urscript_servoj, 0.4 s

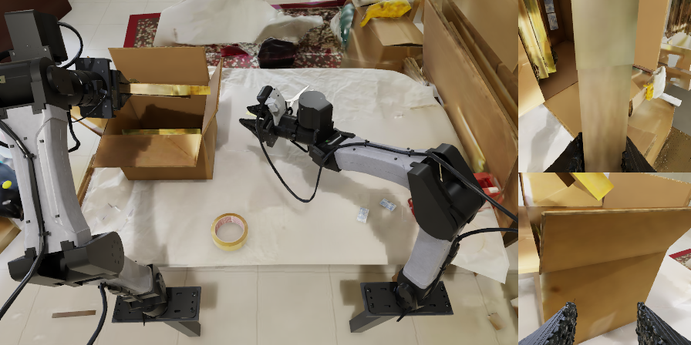R joints 37 104 70 26 -24 -9, 394 74 254, 48 87 -14, 88 -47 10, 40. L joints 11 84 118 -79 22 -79, 332 315 406, 71 -23 -66, 67 -6 74, 20. Camera -162 49 844, 55 0 -84, -2 -100 -1
servoj([0.6527, 1.8149, 1.2179, 0.4471, -0.4226, -0.1638]) # right
rq_move(146) # right
servoj([0.1916, 1.4689, 2.0679, -1.3827, 0.3764, -1.3772]) # left
rq_move(201) # left

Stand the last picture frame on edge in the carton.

servoj([0.6924, 1.9826, 1.4667, 0.2882, -0.3920, -0.0728]) # right
rq_move(147) # right
servoj([0.0784, 1.4852, 2.0002, -1.3623, 0.0704, -1.5029]) # left
rq_move(255) # left
